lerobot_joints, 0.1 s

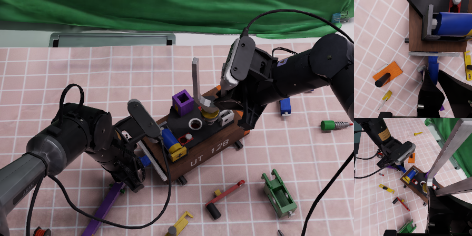R joints 12 113 -98 41 63 -76, 424 -54 184, 17 64 -75, 97 -25 0, 14. L joints -25 105 -71 -11 47 36, 346 112 62, 14 -21 -97, -82 -58 1, 21. Camera -1 14 861, 49 1 -87, 3 -100 0
{"right_j1.pos": 12.4, "right_j2.pos": 112.6, "right_j3.pos": -97.6, "right_j4.pos": 41.1, "right_j5.pos": 62.9, "right_j6.pos": -75.8, "right_grip.pos": 14, "left_j1.pos": -24.7, "left_j2.pos": 105.2, "left_j3.pos": -70.8, "left_j4.pos": -10.5, "left_j5.pos": 47.1, "left_j6.pos": 35.5, "left_grip.pos": 21}

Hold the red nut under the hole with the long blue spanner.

{"right_j1.pos": 12.6, "right_j2.pos": 116.0, "right_j3.pos": -101.1, "right_j4.pos": 43.8, "right_j5.pos": 65.4, "right_j6.pos": -79.5, "right_grip.pos": 0, "left_j1.pos": -24.7, "left_j2.pos": 105.2, "left_j3.pos": -70.8, "left_j4.pos": -10.5, "left_j5.pos": 47.1, "left_j6.pos": 35.5, "left_grip.pos": 0}
